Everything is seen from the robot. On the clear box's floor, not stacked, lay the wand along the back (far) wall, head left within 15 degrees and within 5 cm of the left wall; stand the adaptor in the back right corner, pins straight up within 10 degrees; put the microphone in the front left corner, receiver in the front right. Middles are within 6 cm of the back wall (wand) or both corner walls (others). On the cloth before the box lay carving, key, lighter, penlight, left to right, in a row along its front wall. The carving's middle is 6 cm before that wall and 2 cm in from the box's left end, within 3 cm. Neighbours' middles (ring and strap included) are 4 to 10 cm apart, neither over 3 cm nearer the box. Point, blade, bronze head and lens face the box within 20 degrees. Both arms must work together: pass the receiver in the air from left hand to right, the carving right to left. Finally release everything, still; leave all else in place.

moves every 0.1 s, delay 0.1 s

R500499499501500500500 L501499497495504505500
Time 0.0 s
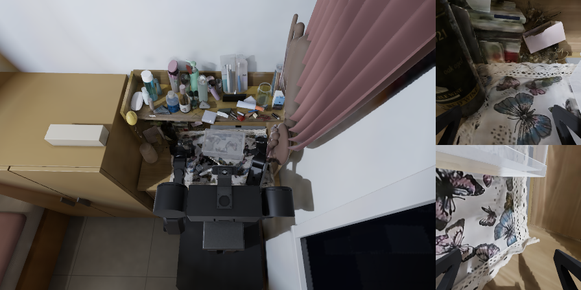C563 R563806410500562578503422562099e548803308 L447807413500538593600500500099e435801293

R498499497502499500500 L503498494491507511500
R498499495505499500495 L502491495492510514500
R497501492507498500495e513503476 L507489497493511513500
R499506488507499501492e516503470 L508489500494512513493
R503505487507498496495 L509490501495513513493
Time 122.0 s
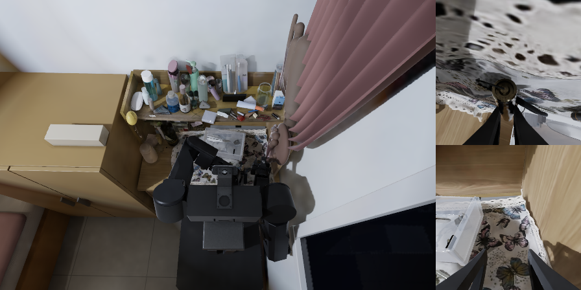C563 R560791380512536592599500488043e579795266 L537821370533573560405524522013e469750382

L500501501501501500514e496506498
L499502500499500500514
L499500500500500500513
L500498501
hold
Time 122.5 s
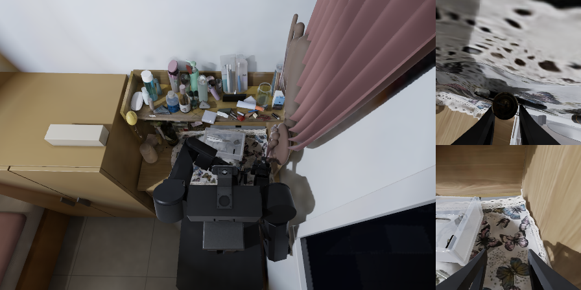C563 R560791380512536592599500488043e579795266 L538822370533573560406524522026e468751381

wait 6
L499493498
L499487495
L492483492
L489478495e479502501
L477483505499501499508e468497504
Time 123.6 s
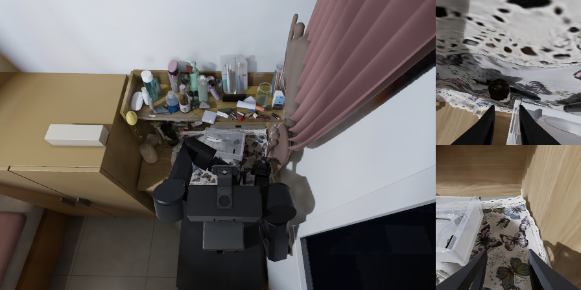C563 R560791380512536592599500488043e579795266 L533818369532573560405521524026e464751382

L472488511499500498508
L479492507500500499505
L481491513501501499509
L478496514499502500508
L472495518500501501505
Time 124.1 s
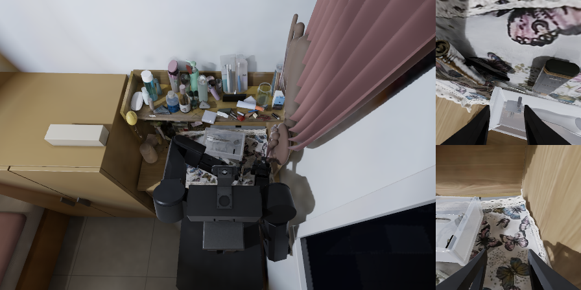C563 R560791380512536592599500488043e579795266 L520815376532574559405523522041e449746384

L467496520499500503510
L469497515496501504510
L470495517496501504506e472478502
L468494517493500507509e474475502
L466495512488499510508
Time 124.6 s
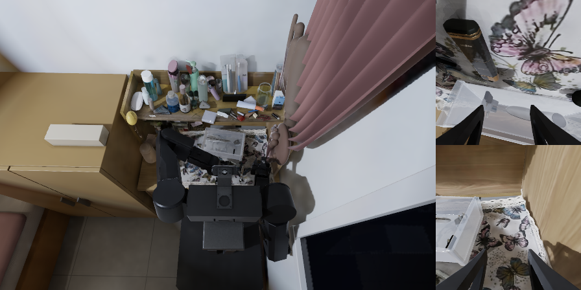C563 R560791380512536592599500488043e579795266 L505817383525582551403516520053e439736386

L483490512494500505505
L483490513495499506507
L478499505489499509507e492482501
L482497509493499507500e492487500
L486493516496497504500
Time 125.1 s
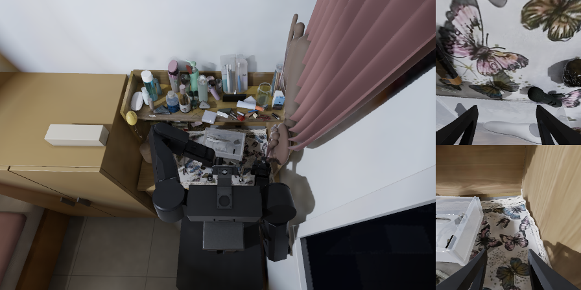C563 R560791380512536592599500488043e579795266 L495816385513593536402507518064e434726387

L487494513494498504500
L487493517496498504500
L486495516497497505500e494490499
L491498511499498503500e494500498
L496498508498497501500
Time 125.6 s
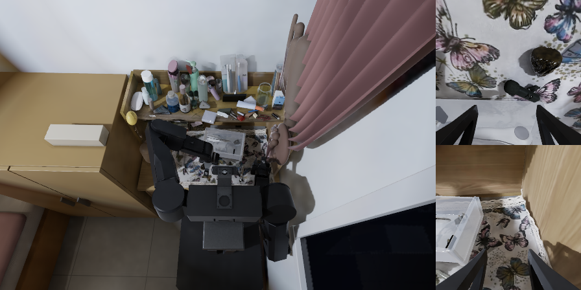C563 R560791380512536592599500488043e579795266 L489814389506596527401501516064e432720388

L496499505496498501500
L495499508497498502500
L493497511498497503500e496496499
L492496512498497503500e496496499
L496497508498497500500
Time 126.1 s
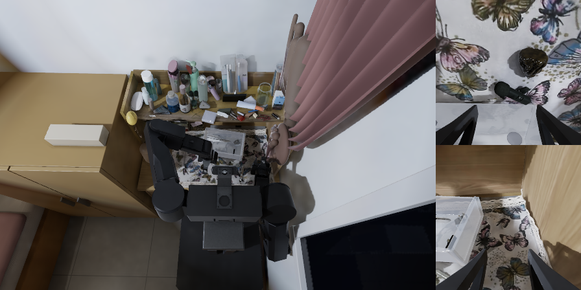C563 R560791380512536592599500488043e579795266 L486815388501598518401499514064e431719387

L499498508
L500497508
L500497508
L500497507
L500496508
L500497506
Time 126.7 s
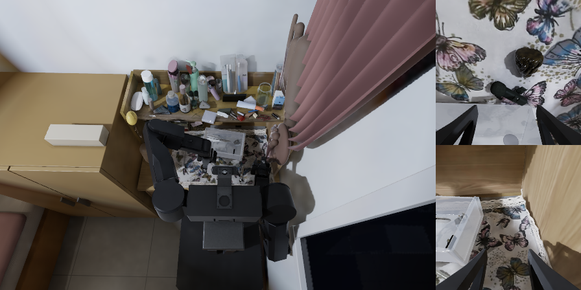C563 R560791380512536592599500488043e579795266 L485814389501598517401499513064e430719387

L501498504
hold
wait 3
L501503500500501500506
L500506500499502501506
L498509499
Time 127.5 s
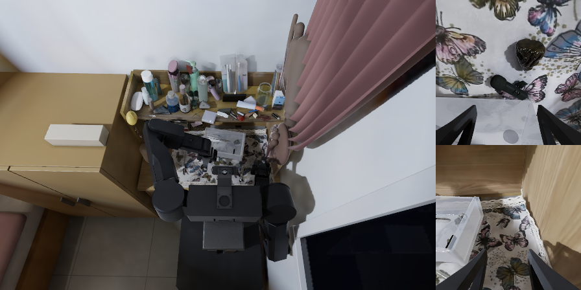C563 R560791380512536592599500488043e579795266 L486814391502598518401500513069e430719387

L496510499498501502500e500509499
L499509498e499510499
L500512495
L500514492497501500500
L499514493497501500500
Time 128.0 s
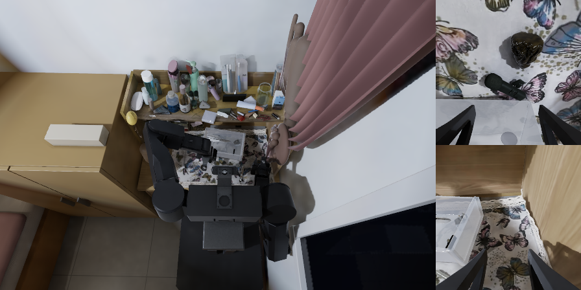C563 R560791380512536592599500488043e579795266 L485816393502598518401499514069e430720387

L497514493497501501500
L497515493497501502500e499516498
L498515492497501502500e499519497
L502516489497500500500
L502513493
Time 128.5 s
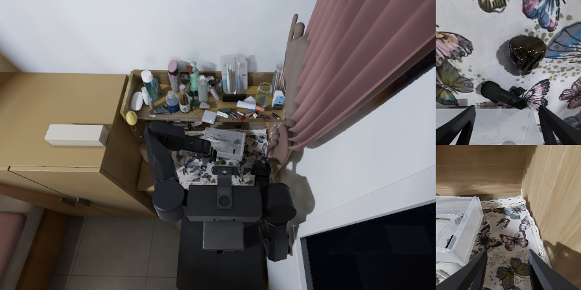C563 R560791380512536592599500488043e579795266 L484821392501599516401498516069e430724387

L500512495
L499512493
L500513492
L500514492
L500512492e498515497
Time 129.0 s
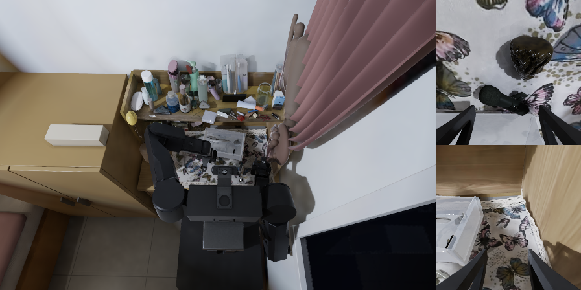C563 R560791380512536592599500488043e579795266 L485823394501599517401499515069e430726386

L500510491497501501500e498513497
L502508488496500499500
L501505493
L501503495
L501503494499500500472
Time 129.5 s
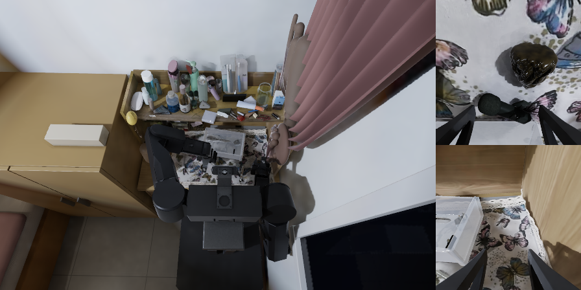C563 R560791380512536592599500488043e579795266 L485824393501599516401498516069e429728386

L501503494499500500472
L501503494498500500484
L500503495498500500492
L500502496499501500492
L500502496499500500492
L500502497
L500502497
L500500500
hold
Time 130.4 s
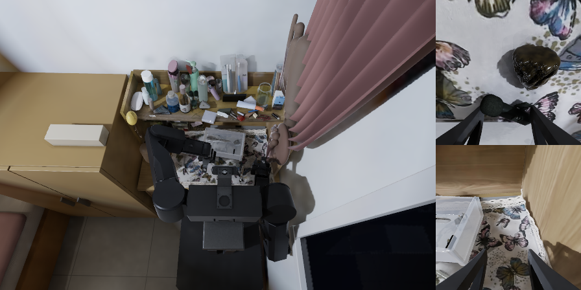C563 R560791380512536592599500488043e579795266 L485825392501599515401499516050e429729386

hold
hold
hold
L500499502501500500514
L500498502501500500514
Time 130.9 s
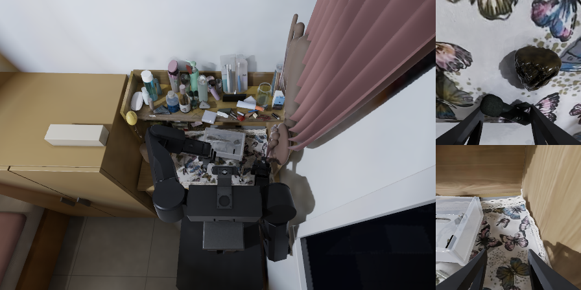C563 R560791380512536592599500488043e579795266 L485825392501599515401499516052e429729386

L499498500501500500510
L500496500
L499497497
L499498494
L499500493
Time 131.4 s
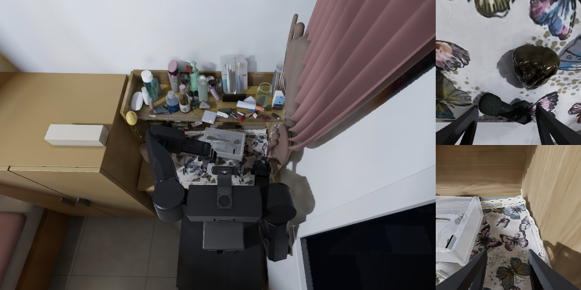C563 R560791380512536592599500488043e579795266 L485825392500599516401498515062e429729386

L501500494
L501499497
L500498498e495505497
L500498498500500500478e495505497
L501498497500500499477
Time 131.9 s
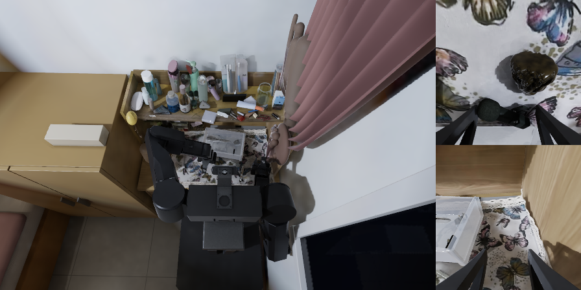C563 R560791380512536592599500488043e579795266 L484826392500599516401498515052e429731385

L502497498500500499488
L501497500500500500491
L500497501500500500491
L500497501501500500491
L500498501
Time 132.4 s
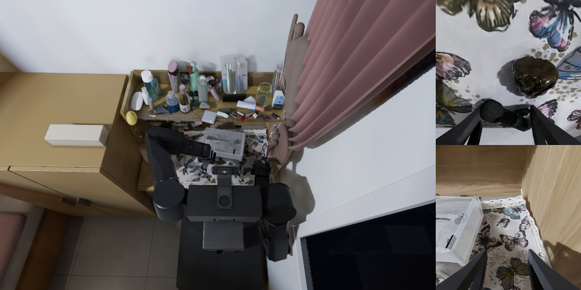C563 R560791380512536592599500488043e579795266 L485825390501599515401498515050e428731385

hold
hold
hold
L500496500
L500492499
L501483498
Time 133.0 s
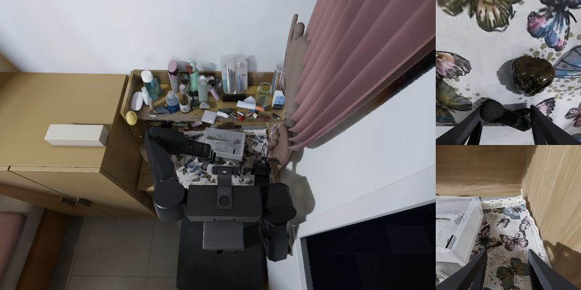C563 R560791380512536592599500488043e579795266 L485824390500599515401498515050e428729385

L500477497
L500464499496502502490
L497456497491503506490
L499447508493506509490
L502446511494509510490
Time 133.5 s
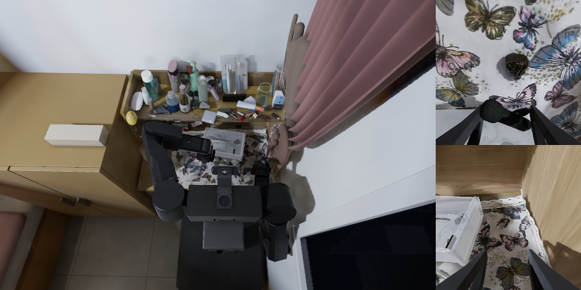C563 R560791380512536592599500488043e579795266 L482807387493600502402493517050e428718386

L503466509498507506490
L501488506502503502490
L498504495
L497505494
L497504495
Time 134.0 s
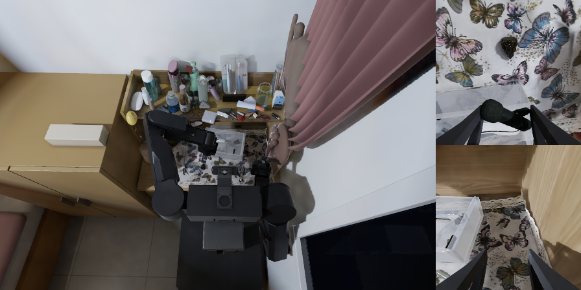C563 R560791380512536592599500488043e579795266 L484798391489599503404489524050e434704388

L497504496
L498504497
L499503498
hold
hold
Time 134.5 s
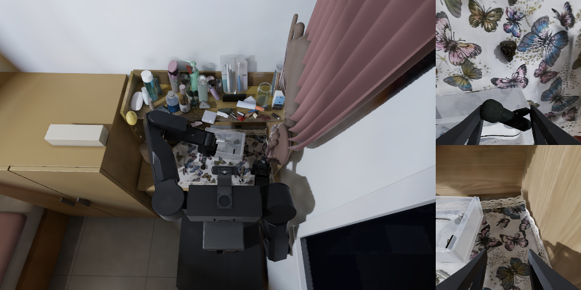C563 R560791380512536592599500488043e579795266 L484799390489599502404489524050e435704388

hold
L504498513502501502490
L508495525505501504490
L512497541509500505490
L516498549510498505490
L511500544509496504490
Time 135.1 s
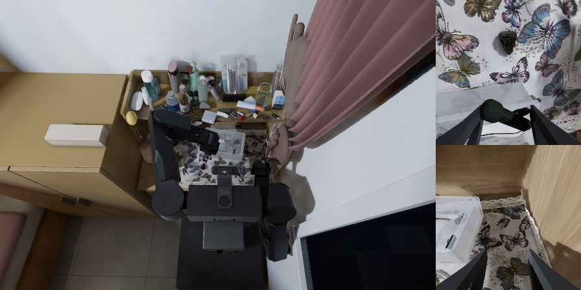C563 R560791380512536592599500488043e579795266 L487801397483598505405482524050e441705389

L508510536507496503490
L506522530504496502490
L504522522502496502490e509525502
L502525513499495501490e504530501
L504524508496492497490
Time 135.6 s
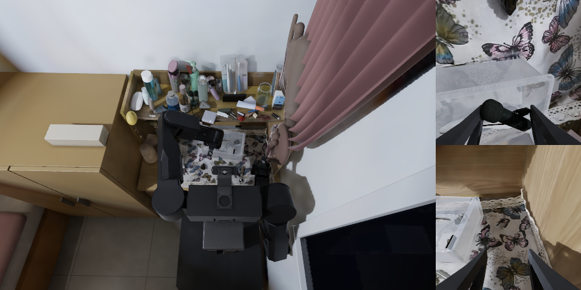C563 R560791380512536592599500488043e579795266 L489810406479597508405477520050e449710391

L503520512497492498490
L502509512500494499490
L504507510501497499490
L506509507500498499490
L505511507500497499490e501517499
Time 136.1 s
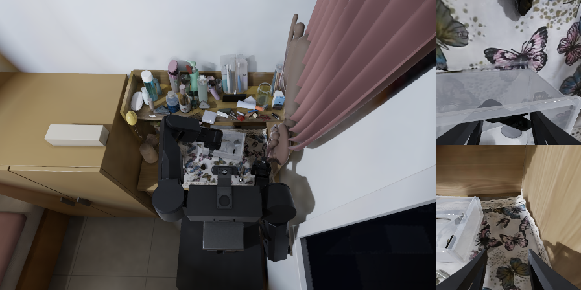C563 R560791380512536592599500488043e579795266 L489817408480598502403480514050e449718391

L504509507e499517499
L504506506499497499490
L502503508
L500503512503498500490
L502505508e499511499
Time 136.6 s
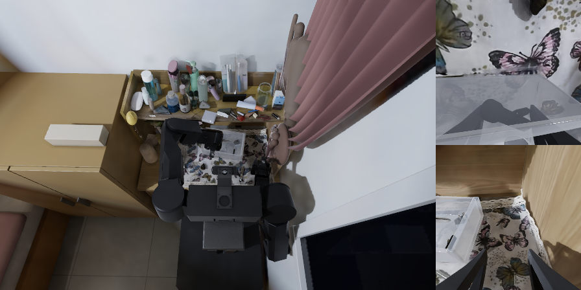C563 R560791380512536592599500488043e579795266 L489821409480598500403480512050e450723390

L503507505e499513498
L503504503
L502499507
L501497509502498499514
L501497509501498499513
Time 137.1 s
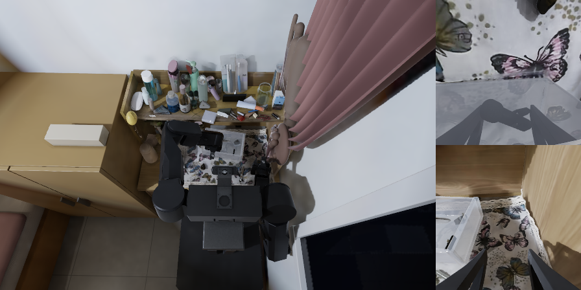C563 R560791380512536592599500488043e579795266 L490823408480598500403480513056e449726390

L502497508501499499510
L501497509
L501497506
L501498504
L501498503
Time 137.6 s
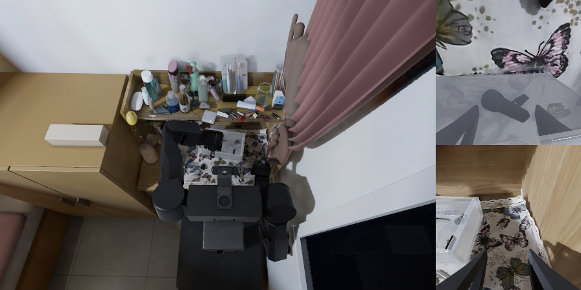C563 R560791380512536592599500488043e579795266 L490823409480598500403481512061e449726390

L500499503
L500499502
L500499501
hold
L503487499
L505475499500502499500
L521463496501508494495
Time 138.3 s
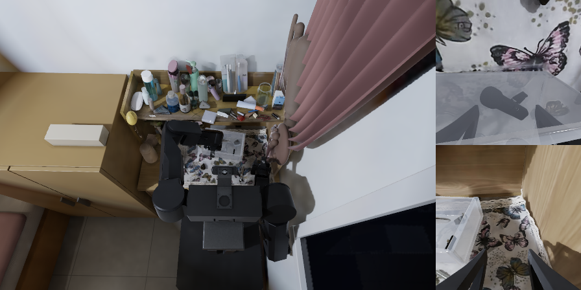C563 R560791380512536592599500488043e579795266 L492818410482598501403482513060e449723390

L534459492502512491495
L538471487501512491490
L538482484500512491494
L539487485501512492500
L529489488501509495500
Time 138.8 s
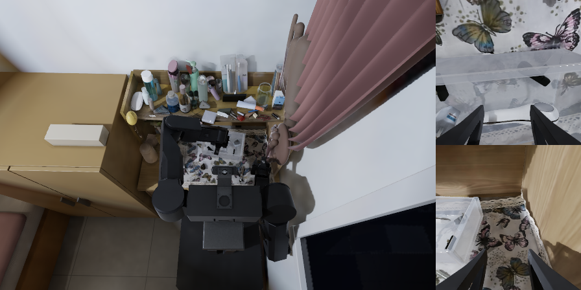C563 R560791380512536592599500488043e579795266 L505808407495600505404494526050e450717391

L529490488502510495493
L533489489503512493493
L536488486502513492500
L537488481503514493489
L535488480504514493489
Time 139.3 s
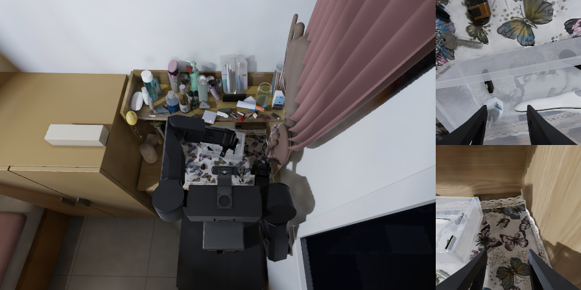C563 R560791380512536592599500488043e579795266 L520805403507599510409502541038e454717391

L531489478503513494495
L520493469503514496484
L510497461503515498484
L504499459502514500491
L502508464503516500500
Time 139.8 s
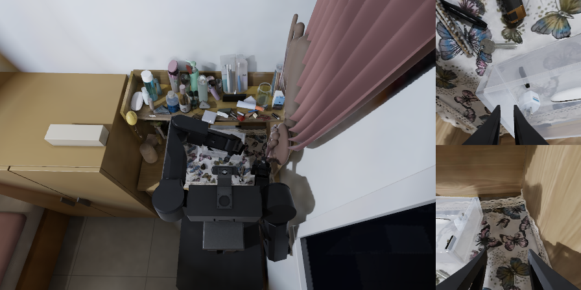C563 R560791380512536592599500488043e579795266 L529802392517598514419506558014e458717391

L503513469504518500500
L500515472502514501500
L502514477502513500500
L502514482502512499500
L500515482501511501500
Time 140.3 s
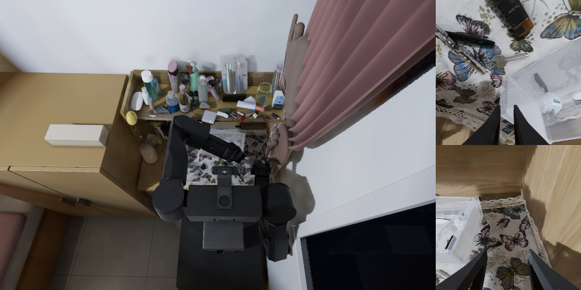C563 R560791380512536592599500488043e579795266 L531806386523596519433501574014e460718391

L500514482501510501500
L501510484500507501500e499515499
L500510485500507500500e495517499
L501512482499507498500
L498510489501509499500
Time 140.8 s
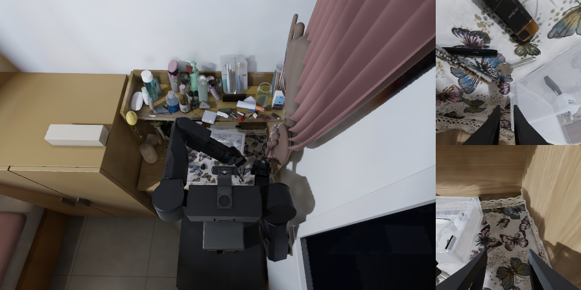C563 R560791380512536592599500488043e579795266 L533810383527594520445498583014e461722390

L496511490502509500500
L495509493502506501500e494511499
L495506492499503501500e493510499
L495507489496500500500
L498503492
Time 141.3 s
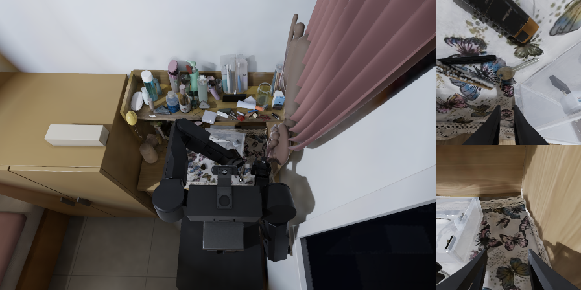C563 R560791380512536592599500488043e579795266 L532813383528593522450495587014e461724390

L498501493
L498501493
L499501493
L498502495
L498502497
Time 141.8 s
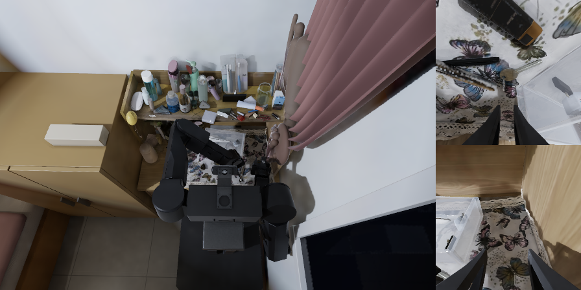C563 R560791380512536592599500488043e579795266 L533812382529593521451496587014e460724390

L499501497
L499501498
hold
hold
hold
